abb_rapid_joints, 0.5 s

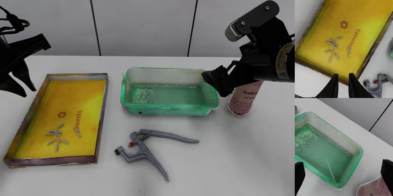R joints 23 79 -43 -55 3 35, 367 -164 216, 79 30 -53, 51 -81 29, 99. L joints -13 80 -64 0 60 -49, 308 236 196, 28 -8 -96, 55 -80 23, 12. Camera 15 2 445, 73 0 -68, 1 -100 1
T_ROB_R: MoveAbsJ [22.7,78.8,-42.6,-55.3,2.7,35.2], vmax, fine, tool0;
T_ROB_R: g_MoveTo 99.2;
T_ROB_L: MoveAbsJ [-13.5,80.5,-64.0,-0.3,59.6,-48.5], vmax, fine, tool0;
T_ROB_L: g_MoveTo 11.5;

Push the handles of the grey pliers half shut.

T_ROB_R: MoveAbsJ [26.5,91.6,-45.2,-64.8,-8.1,40.6], vmax, fine, tool0;
T_ROB_L: MoveAbsJ [-16.3,99.5,-71.7,0.7,59.1,-61.6], vmax, fine, tool0;
T_ROB_L: g_MoveTo 10.7;
